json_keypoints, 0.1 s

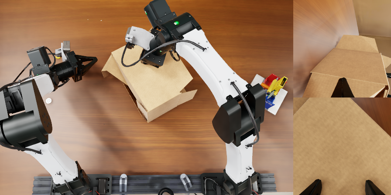R 407 31 161, 15 37 -92, 95 -30 4, 48. L 429 221 86, 50 -82 -27, 15 -23 96, 0. Camera 29 37 896, 30 -1 -95, -1 -100 0
{"right": {"points": [388.1, -13.7, 270.6, 374.0, 40.9, 159.3, 439.3, 20.3, 162.0]}, "left": {"points": [369.2, 319.6, 118.7, 430.4, 218.5, 95.5, 427.5, 223.1, 76.2]}}

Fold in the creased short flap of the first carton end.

{"right": {"points": [387.0, -11.8, 259.3, 367.3, 41.1, 147.9, 433.4, 20.9, 148.1]}, "left": {"points": [370.5, 311.7, 94.6, 430.7, 209.8, 72.4, 427.7, 214.2, 53.1]}}
